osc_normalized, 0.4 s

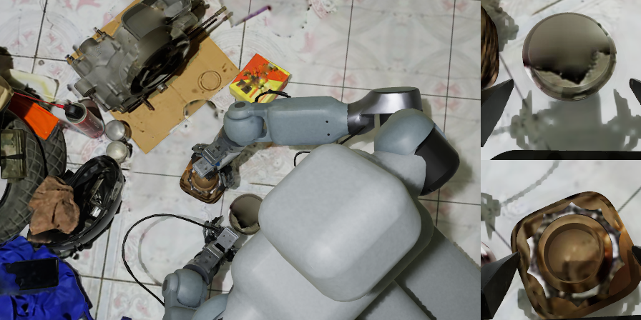R 306 33 66, 2 47 -88, 100 -3 1, 100. L 145 64 59, 10 -66 -74, -99 -14 0, 100. Camera 78 116 1739, 12 -11 -99, -69 -72 0

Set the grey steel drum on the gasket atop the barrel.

[-0.004, -0.001, 0.166, 0.002, -0.001, 0.003, -1.00, 0.000, 0.000, 0.000, 0.000, 0.000, 0.000, -1.00]
